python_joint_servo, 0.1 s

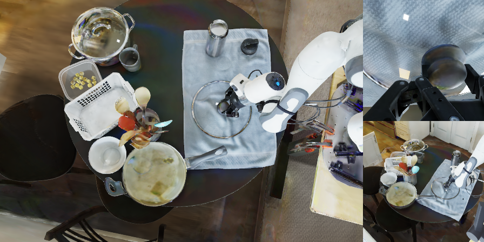R joints -17 47 16 -131 4 199 -27, 568 25 53, 37 13 -92, -28 96 3, 51. Camera 667 400 1383, 5 -19 -98, -97 -26 0
arm.servo_j([-0.293, 0.824, 0.286, -2.292, 0.068, 3.470, -0.467])
arm.gripper.move(0.051)

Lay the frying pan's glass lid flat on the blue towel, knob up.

arm.servo_j([-0.284, 0.828, 0.273, -2.285, 0.068, 3.488, -0.473])
arm.gripper.move(0.011)
